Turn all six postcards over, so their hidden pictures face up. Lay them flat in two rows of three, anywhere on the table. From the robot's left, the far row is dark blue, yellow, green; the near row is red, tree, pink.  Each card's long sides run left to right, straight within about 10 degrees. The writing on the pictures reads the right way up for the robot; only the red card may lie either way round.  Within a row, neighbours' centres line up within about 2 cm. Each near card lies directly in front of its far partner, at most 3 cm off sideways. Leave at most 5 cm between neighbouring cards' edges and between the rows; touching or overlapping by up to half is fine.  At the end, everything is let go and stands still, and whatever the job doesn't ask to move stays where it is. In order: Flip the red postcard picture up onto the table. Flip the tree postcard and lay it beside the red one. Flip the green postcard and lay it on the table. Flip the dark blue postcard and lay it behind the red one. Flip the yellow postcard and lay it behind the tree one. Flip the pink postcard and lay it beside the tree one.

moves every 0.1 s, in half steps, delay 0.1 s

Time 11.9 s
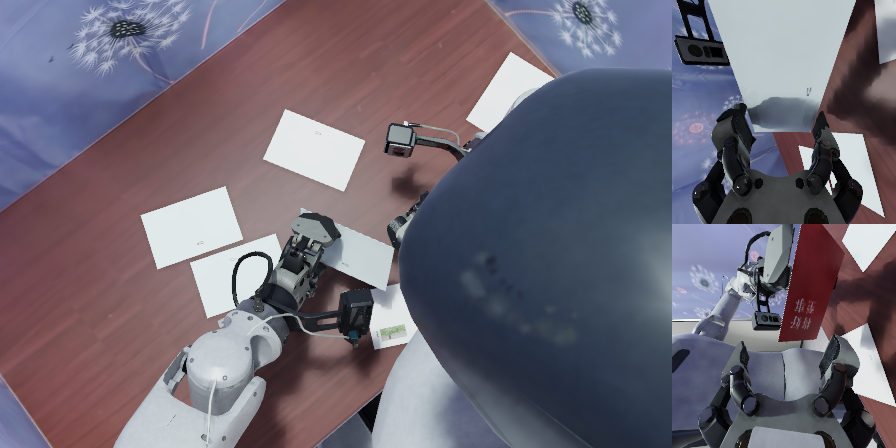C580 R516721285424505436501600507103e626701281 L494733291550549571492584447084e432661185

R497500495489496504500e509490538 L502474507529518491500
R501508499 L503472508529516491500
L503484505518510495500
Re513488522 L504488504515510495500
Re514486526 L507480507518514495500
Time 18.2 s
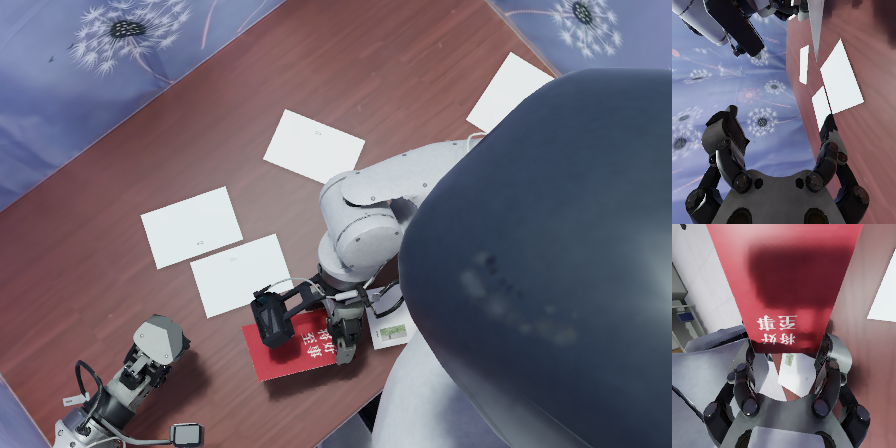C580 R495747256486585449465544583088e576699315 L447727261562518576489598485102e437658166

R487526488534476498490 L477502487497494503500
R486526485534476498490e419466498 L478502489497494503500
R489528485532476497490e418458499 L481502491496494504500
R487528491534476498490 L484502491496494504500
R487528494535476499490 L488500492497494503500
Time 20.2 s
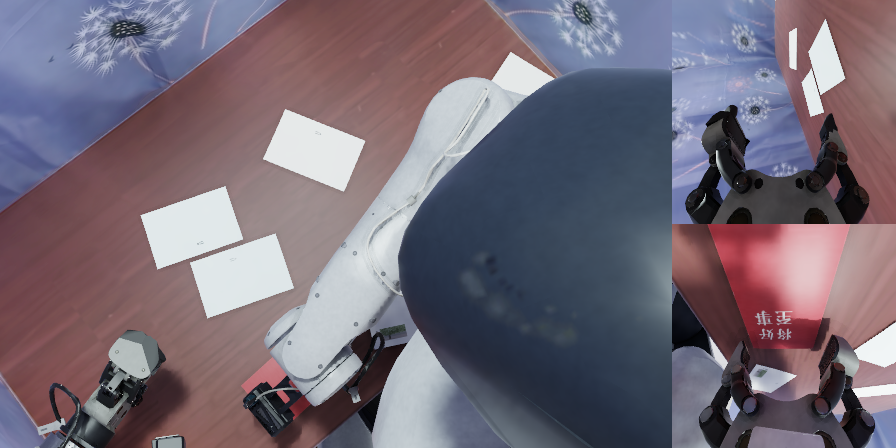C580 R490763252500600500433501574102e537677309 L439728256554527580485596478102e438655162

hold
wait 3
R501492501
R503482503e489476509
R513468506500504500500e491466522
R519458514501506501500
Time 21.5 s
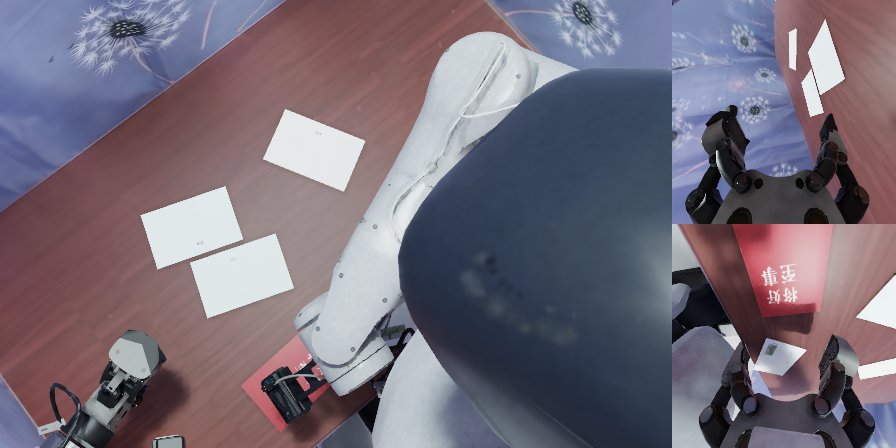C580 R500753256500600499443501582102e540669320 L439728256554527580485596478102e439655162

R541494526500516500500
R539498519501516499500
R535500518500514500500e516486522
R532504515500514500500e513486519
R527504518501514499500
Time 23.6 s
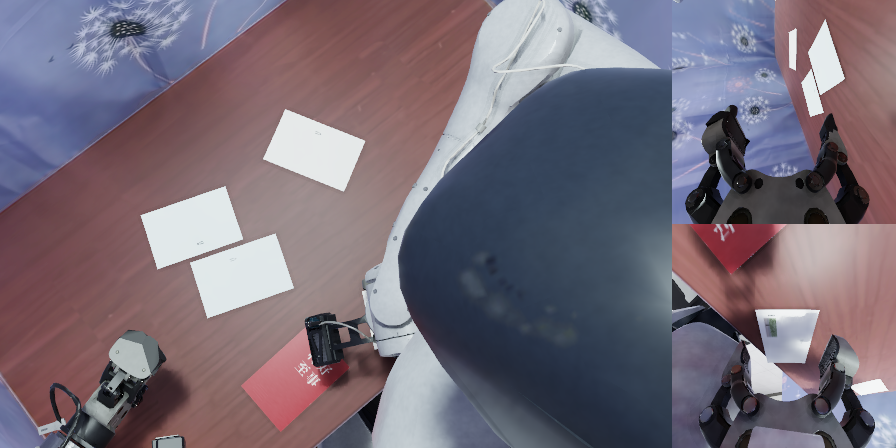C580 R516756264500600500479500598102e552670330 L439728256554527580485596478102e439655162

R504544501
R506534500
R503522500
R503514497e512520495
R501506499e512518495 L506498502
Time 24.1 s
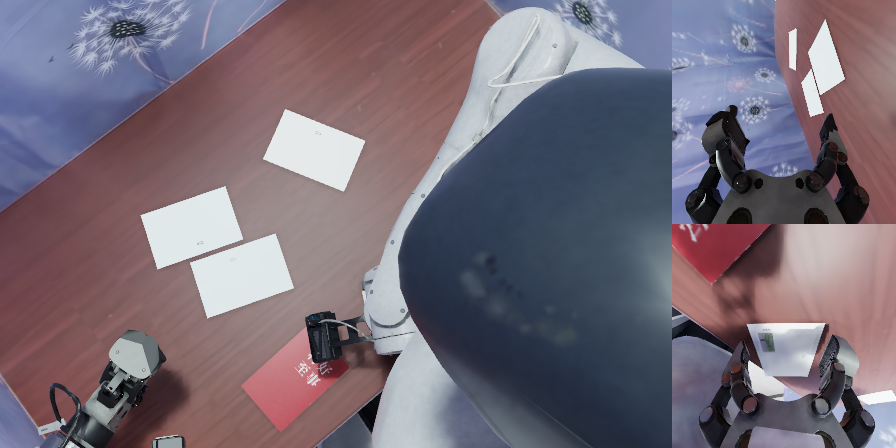C580 R516764265500600500480500598102e554675328 L439728256554527580485596478102e439655162

R504502496 L514498505503502500500
R501500499499502499475 L525496508
R500500500499500499475 L533496511503502497500
R501500501500500500485 L540496512504504496500
R503502503501500499493 L538498512503504497500
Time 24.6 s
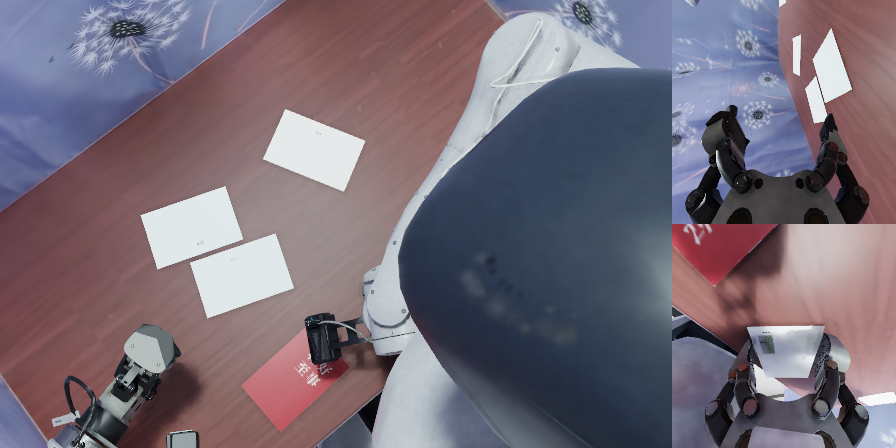C580 R516764264500600499481501598085e555677328 L445727259556524579486597480102e439655162

R503496503501500499493 L541496514503504497500
R503488503500500500493e506502502 L541496514503504497500
R499472501493502502490e524500516 L542496513503504497500
R496460502485508505490 L540496512503504497500
R492458509476514509490 L539496513504504496500e508516497
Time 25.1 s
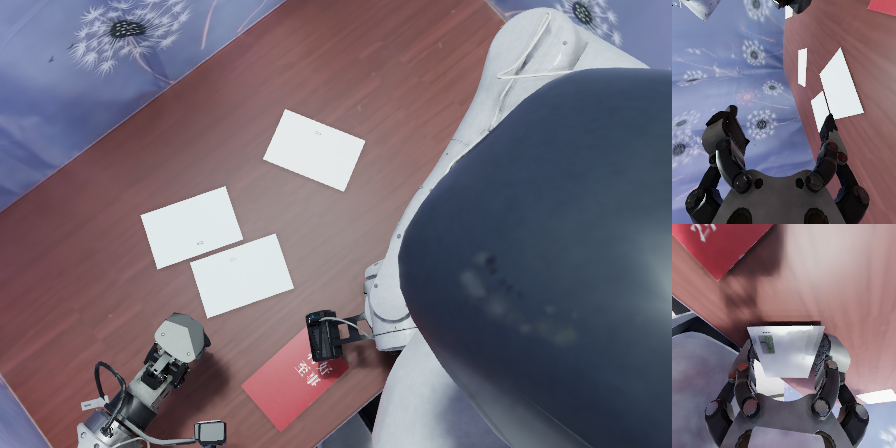C580 R517761265499600497482503598085e559677330 L455726262559521578487598483102e439656162

R492460512471516512490 L539496513504504496500e508518497
R491462519468518512490 L541496514503504497500
R491462522468518509490 L538496515503504497500
R490464526469520510504 L538494515504504496500
R489466528468520512500e593506507 L539494513
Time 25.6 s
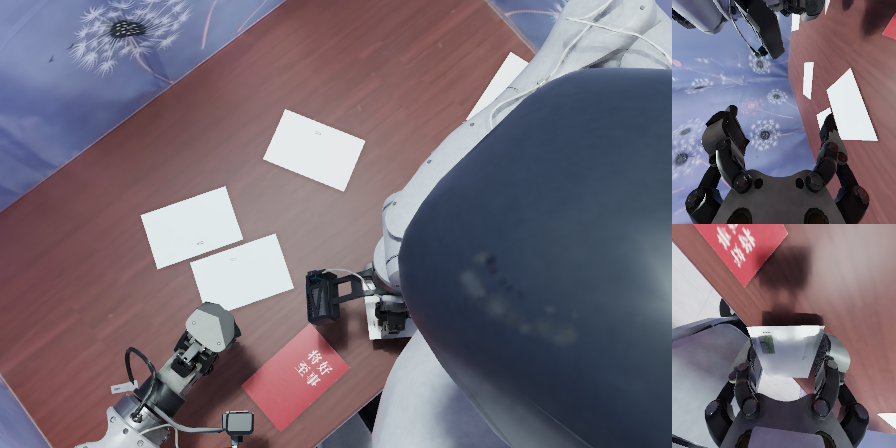C580 R514751267488595471493529596085e579677337 L465725266563517576490599487102e440659162

R489468528469520510490e588504500 L542496513503504497500
R486470531469520510490 L542496513504504496500
R485470529469518510490 L541496514503504497500
R485472535469520510504 L542496513503504497500
R484474534469520510500 L539494513504504496500
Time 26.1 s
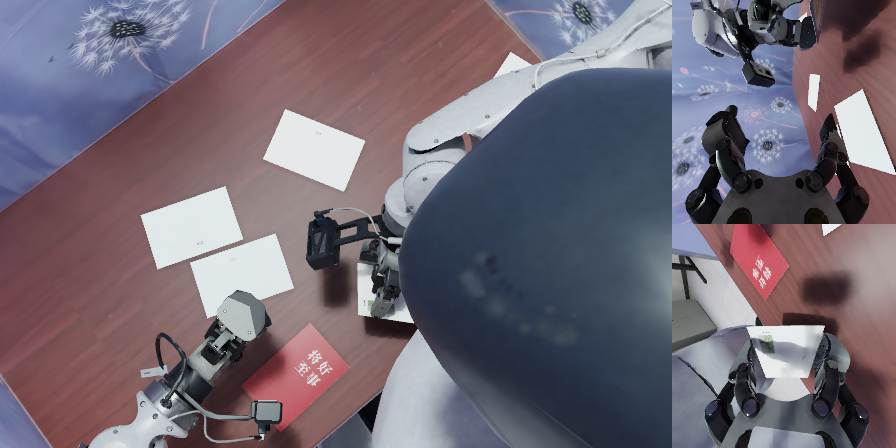C580 R511742273473580447503556583085e598676338 L475724269566514574491599490102e441662164

R484476534469520510490 L539496513503504497500
R481476534469518510490 L539496513503504497500
R482476535471518509504 L541494514504504496500
R481476534471518509500 L536498513503504497500
R479476532469518510490 L533498511503504497500
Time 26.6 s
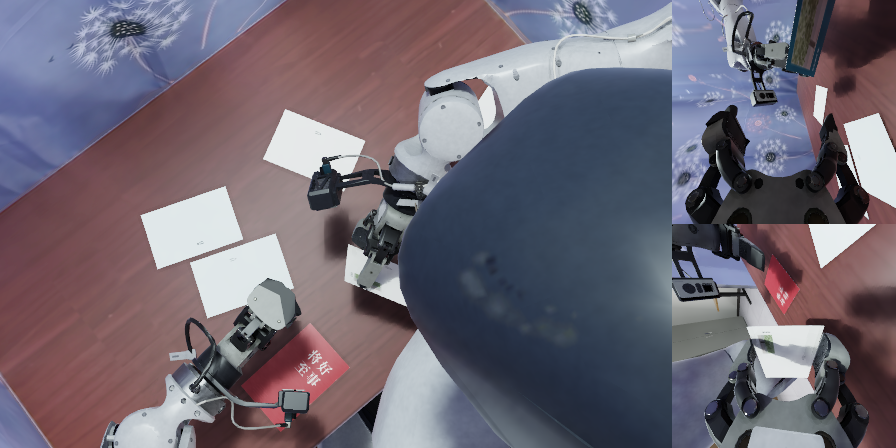C580 R506735280456559432508578562084e607676336 L485723273569509571494600493102e441666166

R478478531469518510490 L529496510503504497500e510520504
R476478530469518510504 L527496508503504497500e510520504
R476476527469518510500e510520482 L522496509504502496500
R476476524471518509490e507522483 L520498507504504496500
R485486511482510505490 L510500504
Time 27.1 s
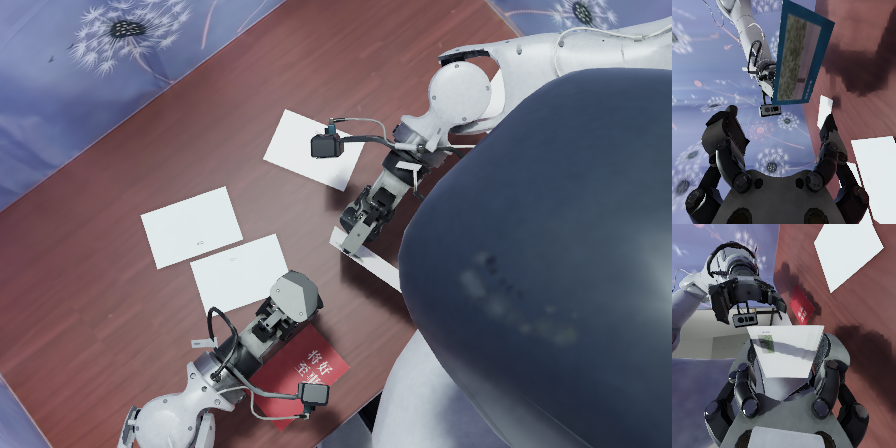C580 R500728287440534427508593536084e611678333 L492722275572505569497600496102e443670167

R485488508485508505504 L506500502
R482480508482510508500 L504500504503502500500
R482484508483508507490 L507498504
R488488505488506505490 L504500504
R487488502486506507504 L503500503501500499500
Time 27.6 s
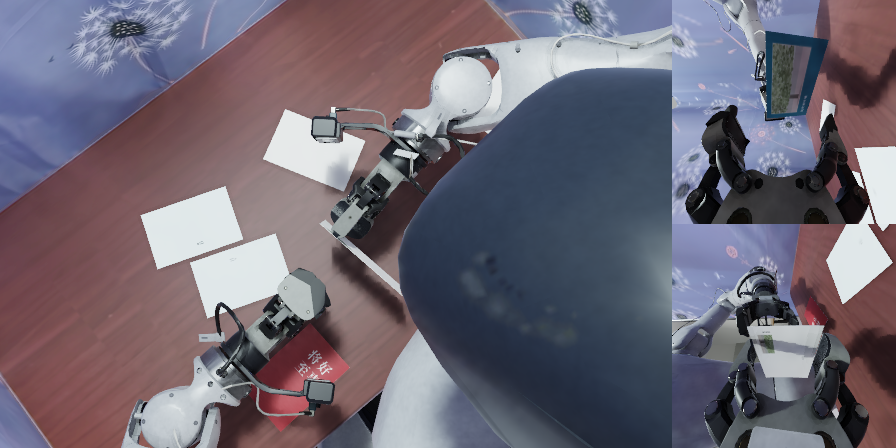C580 R497725290433520428506598521084e611681331 L495721276574504567497600497102e443672169

R487488502483508507500 L506500502
R489488501483510507490 L506500502501502499500
R489490501485508505490 L504500501
R492492501483508507504 L504500504501502499500
R492490501482510508500 L504500504504502498500
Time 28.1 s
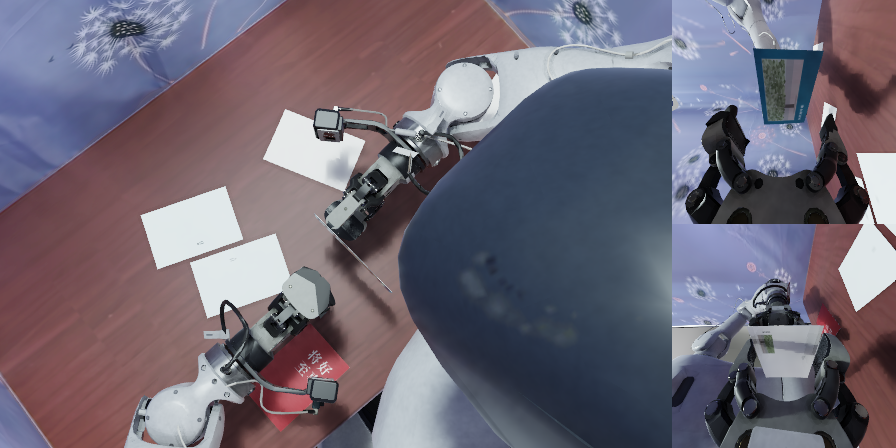C580 R494723291427506432502600507084e611684329 L496721276575502566499600498102e444673170

R494496498489506504500
R497498497496500502490
R496494499
R496494499499500501504
R496494499
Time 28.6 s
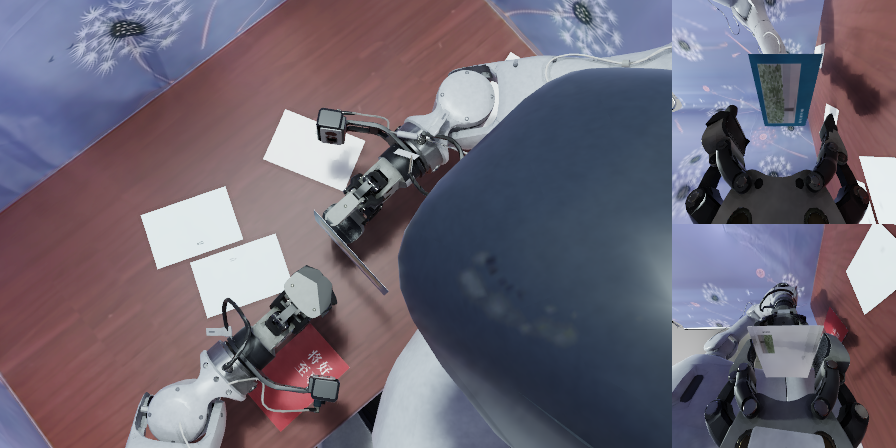C580 R494722291425500434500600501084e611685328 L497721276575501566499600500102e444674170

R497494500
R499496499500500500490
R499498499500500500504
hold
hold
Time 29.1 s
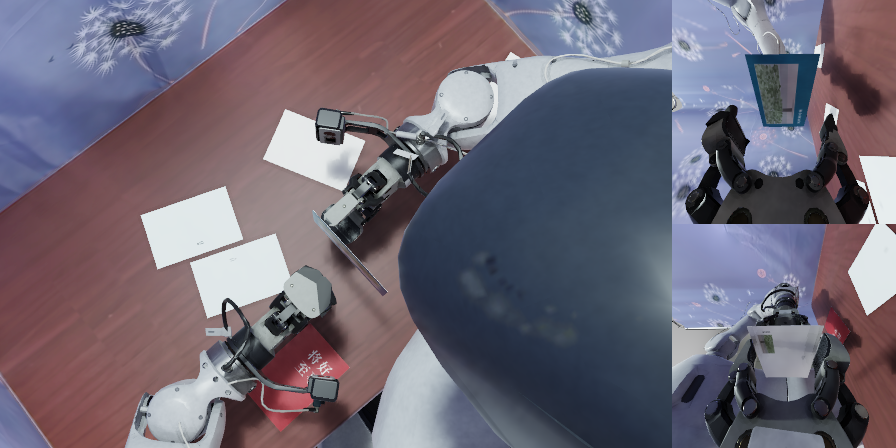C580 R494722291425500434499600500084e610685328 L497721276575501566499600500102e444674171

hold
L509498508
L519498517
R500500500500500500490 L525498523
L524498521
R500500500500500500504 L525498523
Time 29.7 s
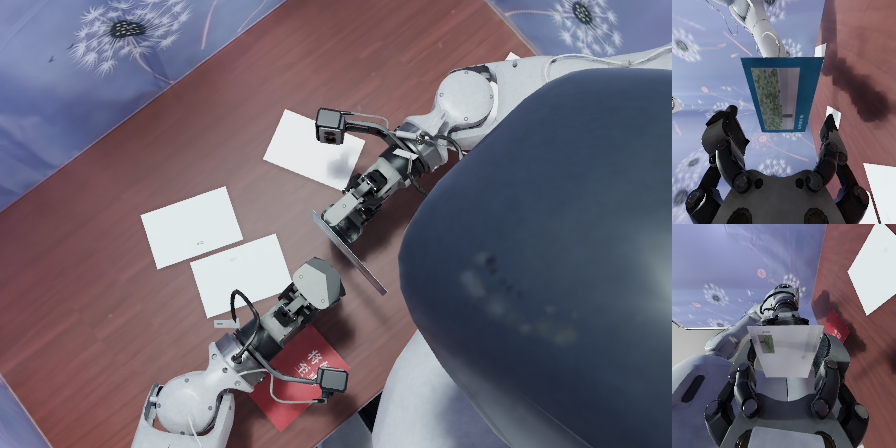C580 R494722291425500434499600500084e610685328 L500721280575501566499600500102e445676172

L528498522
L522496517
L515498510
L507500507500500500489
L504500504500500500489
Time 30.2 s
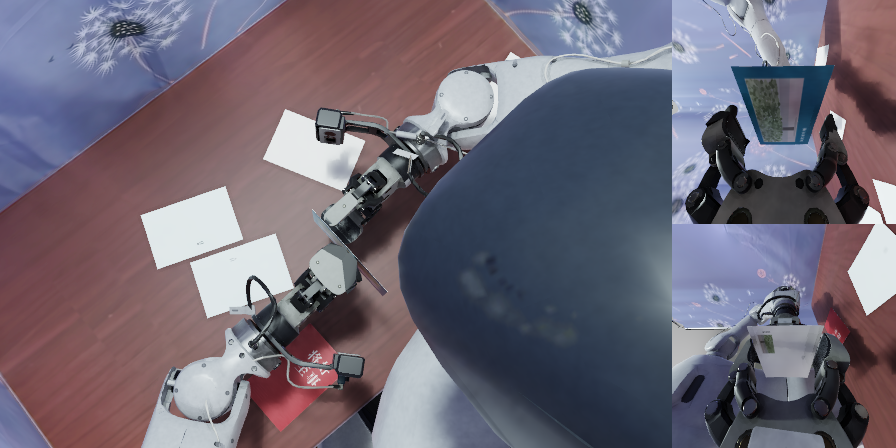C580 R494722291425500434499600500084e610685328 L505721284575500566499600500101e446679175

L500500503499500501478
L500500503499500501484
L501498501501500501490
L501498501500500500490
R501500499500500500519 L500498500500500500490
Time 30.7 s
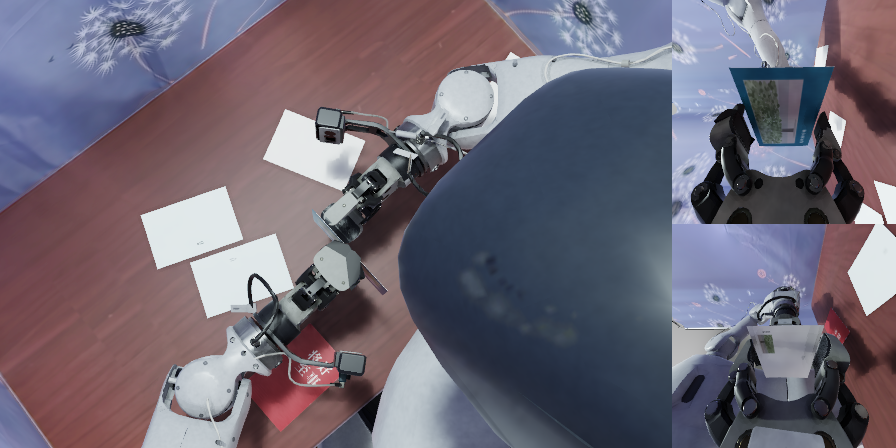C580 R493722291425500434499600500084e610685328 L505721284575501566499600500087e446679175

R501500499500500500519
R508502509500500500513 L497500497
R517504520 L494502495
R521516543508498494500 L491510486494496500490
R521524558515498489500 L490516481486490501490
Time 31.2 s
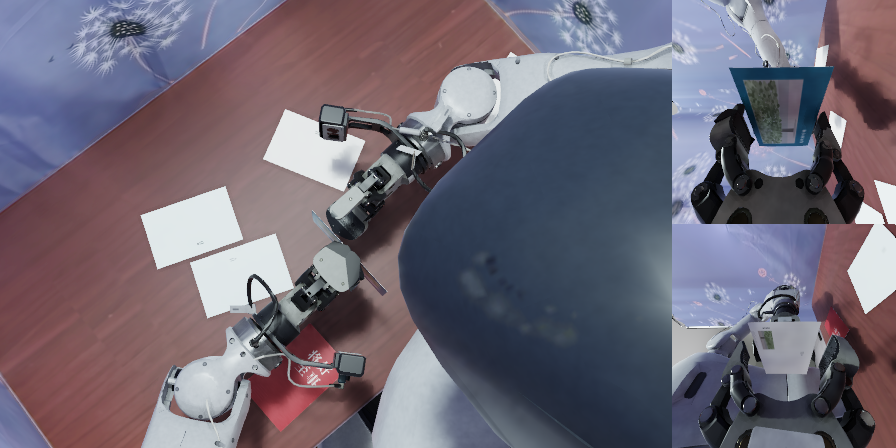C580 R495722293426500433500600501102e611684328 L505721283575501566499600500087e446678174

R508530566525496484500 L496522480475482502490
R501536565530494481500 L503524479469480502490
R491534564531492480500 L509524478467480501490
R490538560533492478500 L507524483467478501490
R482536556531492480500 L510524485467478501490
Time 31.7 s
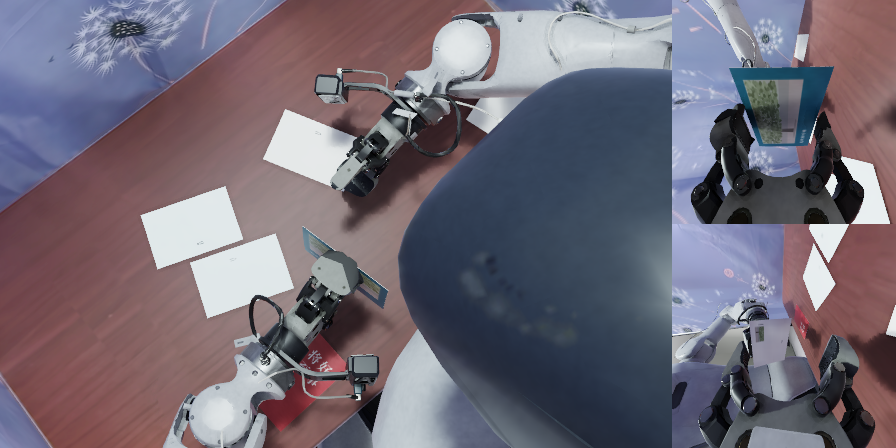C580 R497732308432529433516596524102e608680333 L503727280562520576499597475087e445673167

R482538554531490480500 L512524484467478501490
R480536549531490480500 L513522485469478499490
R479532542531492480500e454498510 L513522485469478499490
R480530535531492480500e457498507 L513524488467478501490
R481526531530492481500 L513524488469478502490
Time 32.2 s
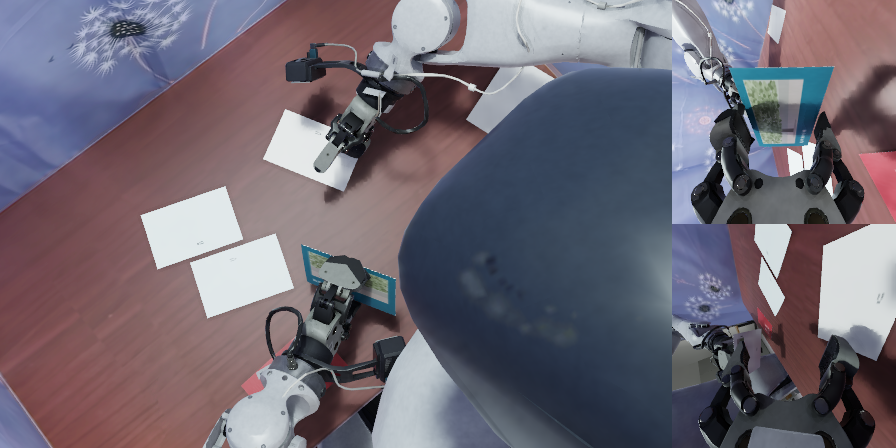C580 R494743321447560441532579552102e598677337 L505735277545545577506585447087e446671163

R482522527531490480500 L516520490470478500490
R486522522530490478500 L516522490469478499490
R485518516530490478500 L515522492469478499490
R488518516531490480500 L514520493470478500490
R489514512531490480500 L514520496470478500490e542554513
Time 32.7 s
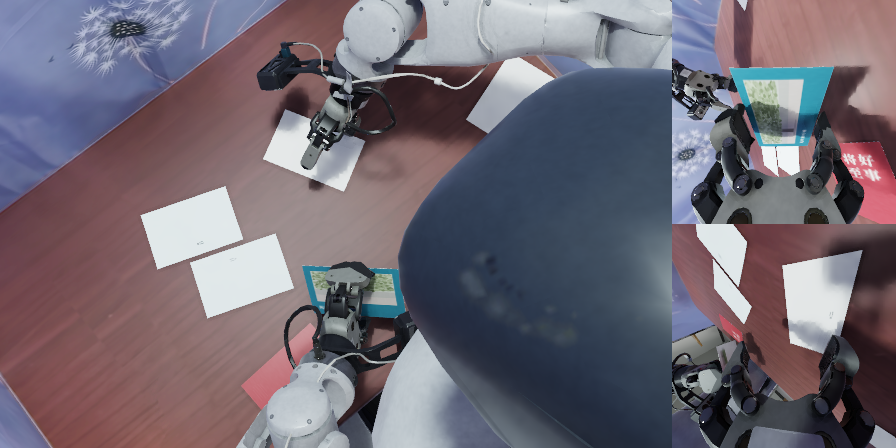C580 R491750328465584458541554574102e586674339 L507742274528568568518566427087e451678165

R491514510530490478500 L514522496469478499490e551558518
R491512508530488478500 L514522496469476499490
R492510506530490478500 L513522498470476500490
R492510503530490478500e444492491 L511524496470476500490
R493510502533488478500e442492487 L511526496469476499490
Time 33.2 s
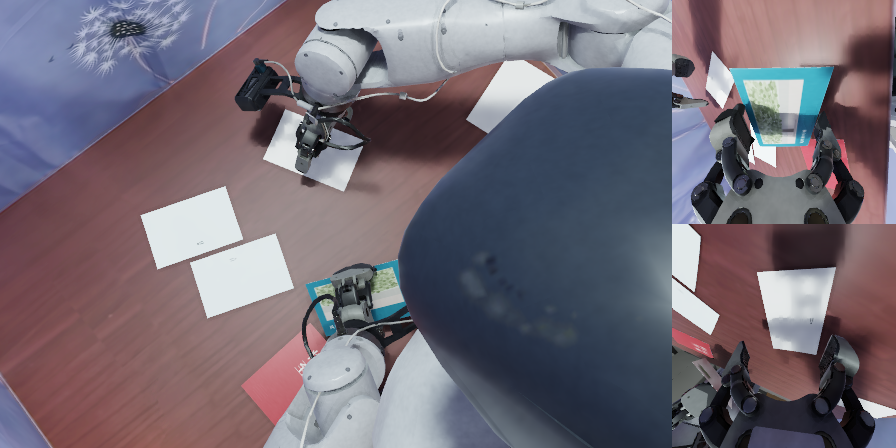C580 R490754331485597479542525587102e575671340 L508748272515584551532545417087e461691170

R494508498526490483500 L510524498467476501490
R496506496520492486500 L507522501469478499490
R499504501511496491500 L506512502483488498490e519518536
L504510501483486501490e512514540
L500514497473482503490
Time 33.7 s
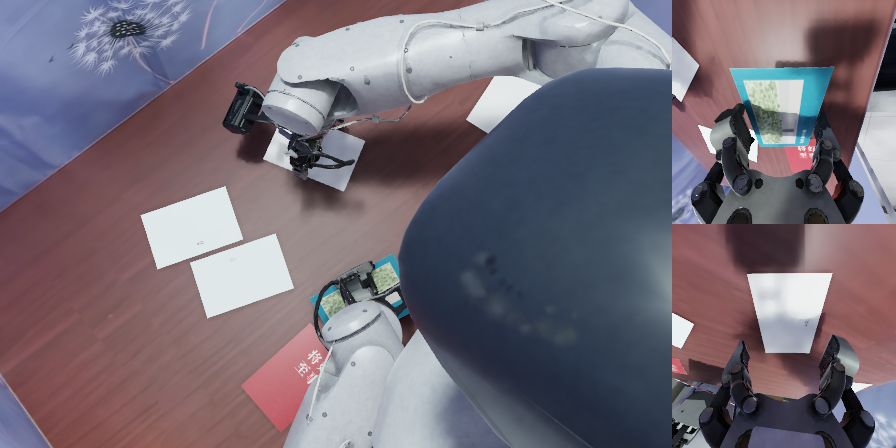C580 R489756331500600499538500593102e563669337 L510754271506596528549522416087e472700183

Re496486504 L506510502482488500490
Re495484506 L481508507481492510490
R499498504 L494514498470482503490e402418651
L476510509475486510490
L482508511481488510490
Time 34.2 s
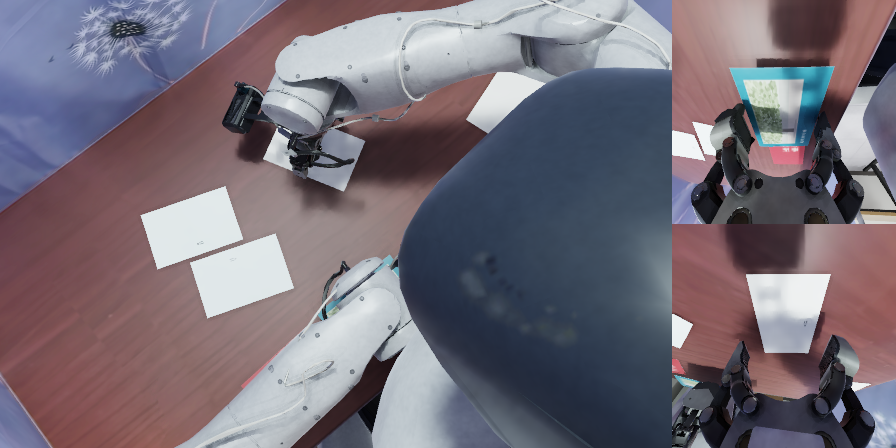C580 R489756331500600500538500593102e563667337 L511757269504600506563502422087e454690209

L497506503489494504490e492476546
L495502506
hold
hold
hold
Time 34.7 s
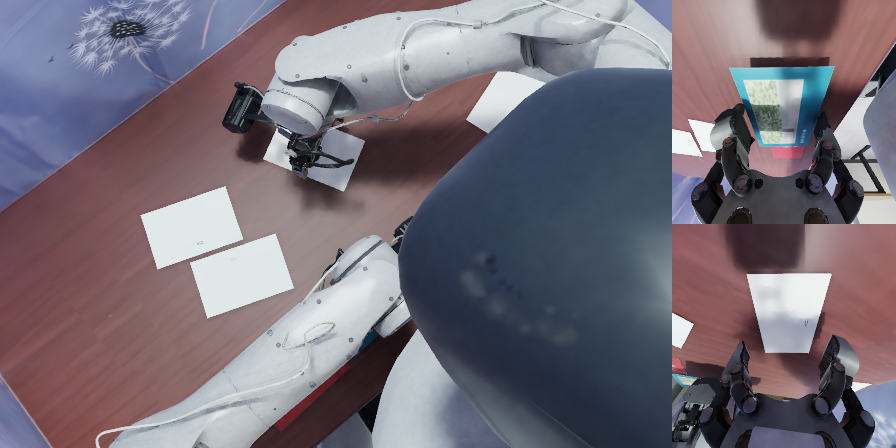C580 R489756331500600499538500593102e563667337 L510758270501600499565499424087e452685218

R500520503500502500500 L500514500
R499538504 L501526499
R503542500 L500530497
R503534497 L501526496e490480523
R503522497 L500520497e483470531
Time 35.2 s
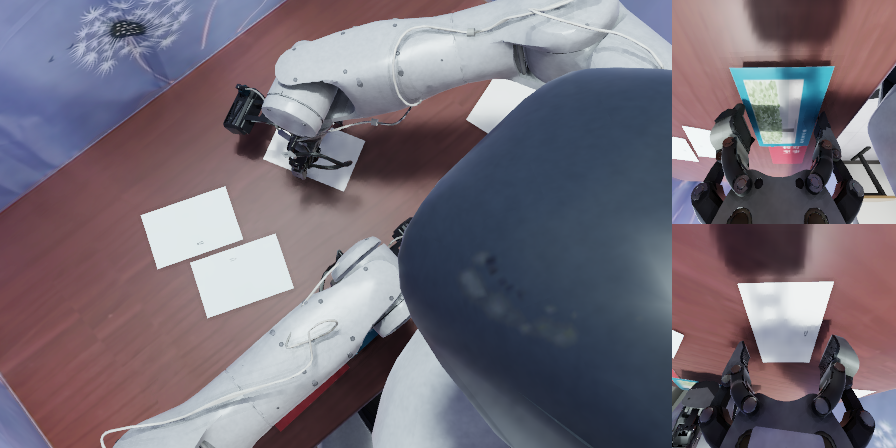C580 R489762332500600500539500592102e561670336 L511762270502600499566499425087e452686219

R503514497 L493512502
R501508499500500500475 L496506502500500503516
R501504499500500500475 L500504500500498500516e491480519
R501502499500500500485 L499502501500498500512e489472525
R501502499500500500493 L492500503
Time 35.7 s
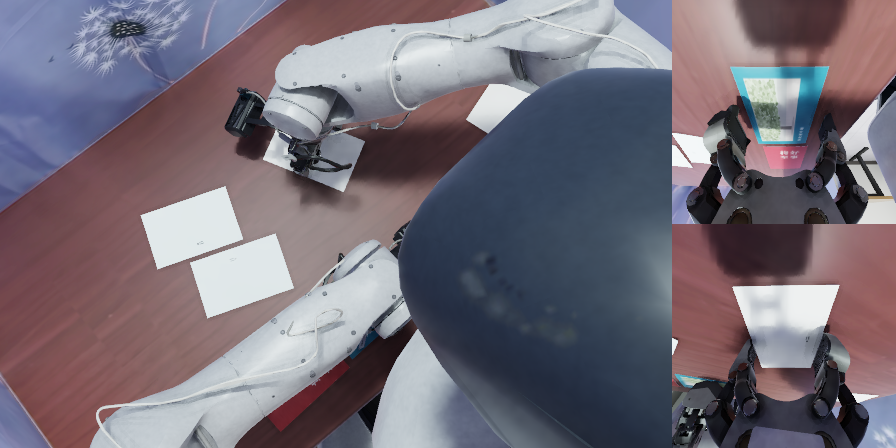C580 R489764332500600500539500592084e561671335 L511765269502600499566498425099e450681223

R501492499500500500493 L496490502
R504482498500500500493 L499482499
R508460497495502503490 L493468502507506498500e474458514
R511442496489504509490 L486456507514510499500e463442512
R517438493481506515504 L474452512523518501500
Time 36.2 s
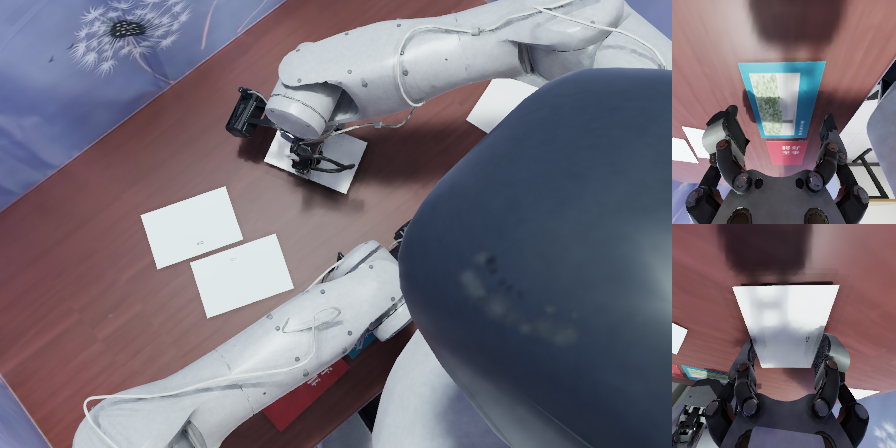C580 R490759330498600497539504592084e565669337 L510760270502600503564501423102e446675225

R523442489476508519500 L474454512530522500500
R529446485476508519490 L468458509533522499500
R533450478474508520490 L468462509531522498500
R531454471473508519504 L465466509531522498500
R531458471474510517500 L463466512531522498500
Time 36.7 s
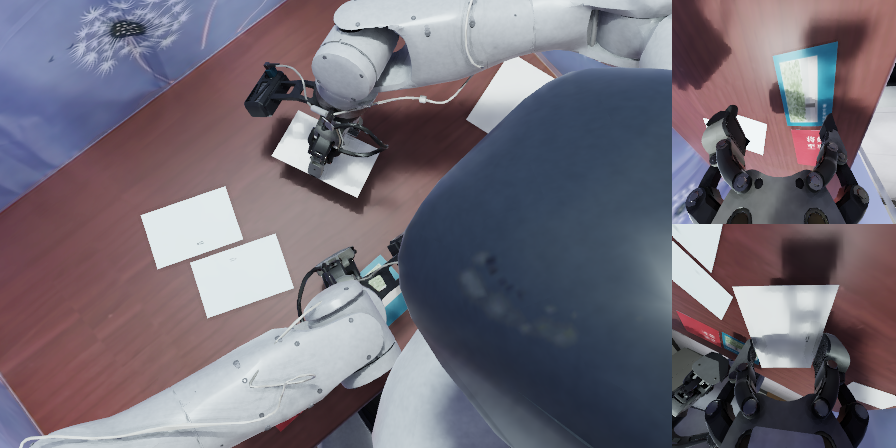C580 R495744324481595476542530586084e583667342 L504749275506595530548524416102e436664216

R526460464474508520490 L461468511530522497500
R524460460474508520490 L461468514531522498500
R520464456474508517504 L458472514530520500500
R515466452473508519500 L460474515531520498500
R508470451473508519500 L459474517531520498500
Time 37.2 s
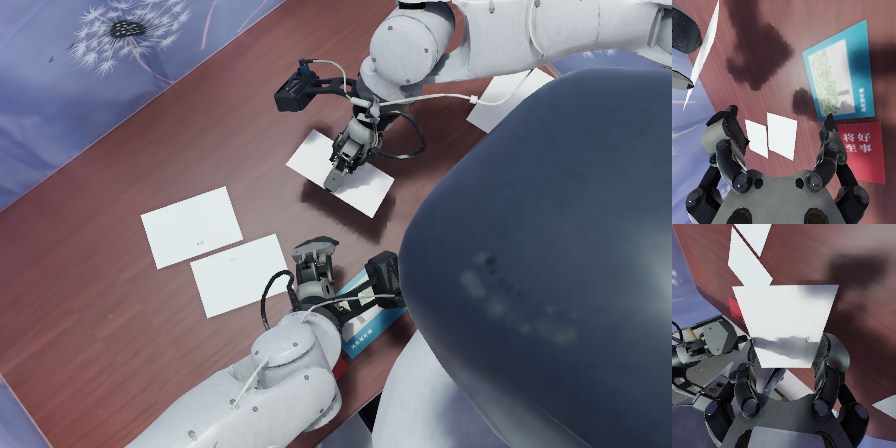C580 R499734313463582456539557572084e599669341 L495740280518582555530549418102e429654200

R506474454474508517500 L459476517528520498500
R499476456476508519500 L457476521530522500500
R496480459474508517500 L456476523531520498500
R496484465473506519500e526526477 L459476522531520498500
R494486471473508519500e523528477 L462478522531520498500
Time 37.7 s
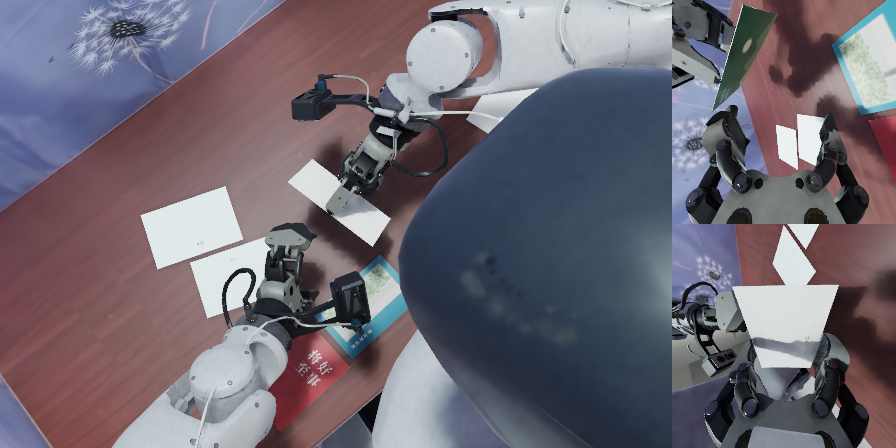C580 R498727301447561441531579553084e609672338 L487733286533562571515571431102e428648188

R493492475473510516500 L467480522531520498500
R493494478474508517500 L471482520531520498500
R492494482474508517500 L477486517531522498500
R492494482474508517500 L483488517531522498500
R492494482473506519500 L487488518531522498500e504526514
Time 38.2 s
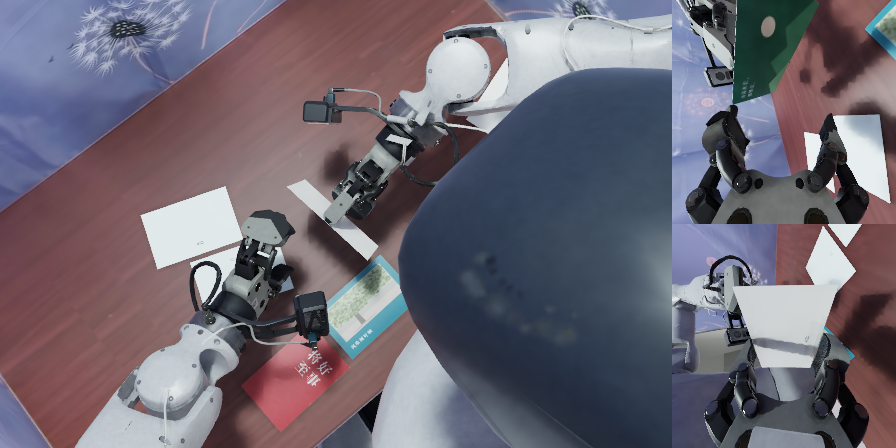C580 R496723295434535434519593531084e612678333 L481727292549538578505588454102e428649187

R492496485473506519500 L490490515528522498500e504530520
R497502492484504510500 L492494509517512499500
R498500493484504510500 L495494509517512499500
R494492492481506515500 L501488508527518497500
R497502492485504511500 L496496507520514499500
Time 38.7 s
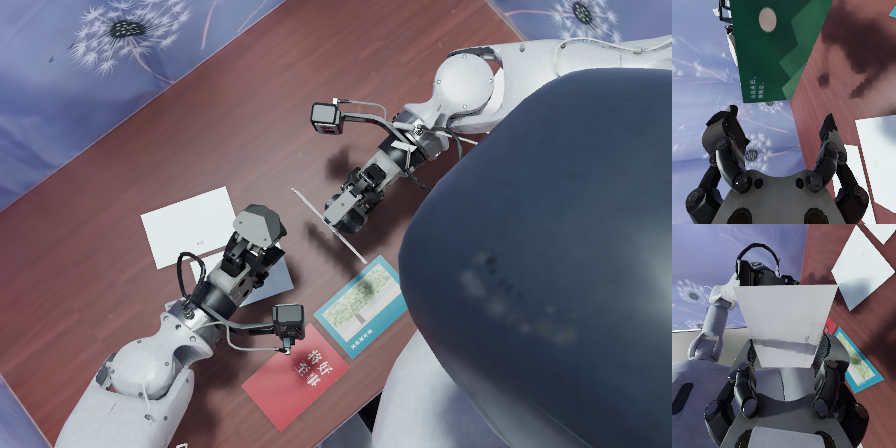C580 R494722293427512432506599512084e612683329 L479723295562520576500597475102e429655191

R495500493485504508500 L496498507520516499500
R494496495484504510500 L498490509528520498500
R497498495492502506500 L496494510525518498500
Re502510489 L498494509520516499500
Re502508491 L496496507511508499500e512526508
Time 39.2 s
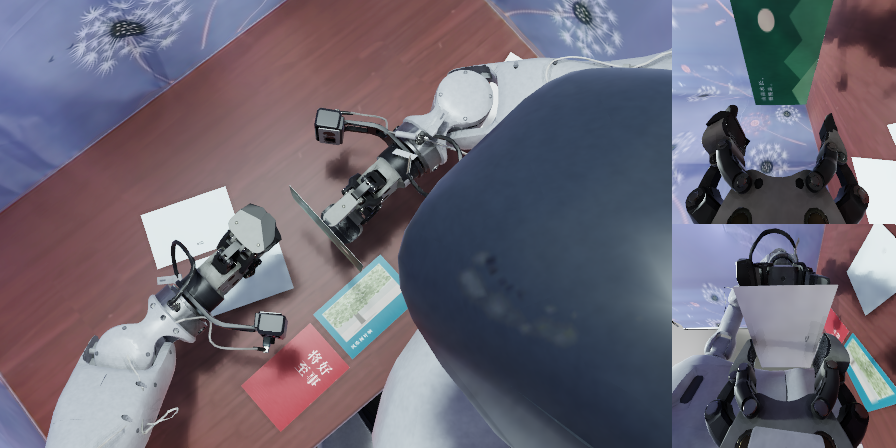C580 R493722291425501434500600501084e611687326 L479722296574503567499600496102e431661199

L496498504e507516495
hold
hold
hold
hold
hold
